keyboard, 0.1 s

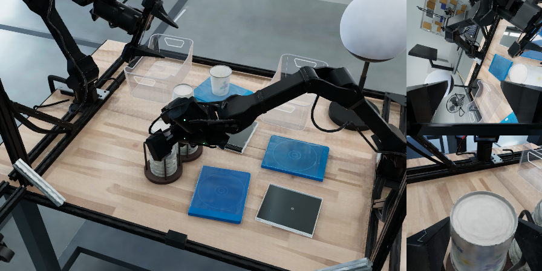R -108 773 892, -67 47 57, 65 0 76, 57. L -91 579 1012, 88 35 -33, -43 88 -21, 79. Camera 917, 0 66 75, 100 0 0

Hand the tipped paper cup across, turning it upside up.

R> r3 x5
